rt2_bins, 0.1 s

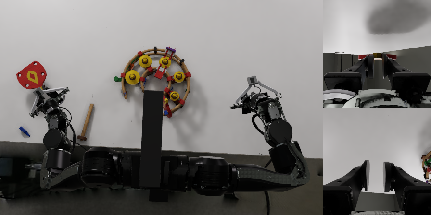R 287 -307 148, 45 12 -89, -26 97 0, 23. L 270 453 71, 65 57 -51, -66 75 1, 16. Camera 10 -17 1560, 15 1 -99, 7 -100 0

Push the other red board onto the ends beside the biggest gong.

0 128 128 128 128 128 128 185 127 128 128 127 129 128 255
